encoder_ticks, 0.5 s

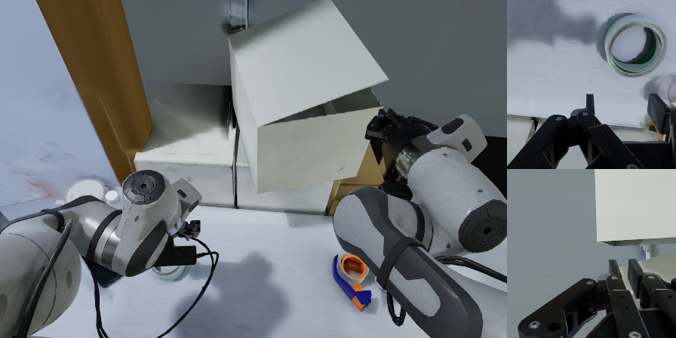R joints 2 -38 5 -159 27 191 -20, 519 -302 506, 94 0 -35, 0 100 0, 14. L joints -6 -13 -16 -156 3 155 -26, 422 152 172, 23 0 -97, -4 100 0, 55. Camera 0 -2 996, 61 -5 -79, -2 -100 4
2075,1612,2106,241,2353,4219,1819,14,1976,1896,1869,270,2084,3814,1752,55

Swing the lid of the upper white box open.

2151,1770,2041,348,2321,4277,1820,14,1975,1764,1843,252,2100,3782,1696,55
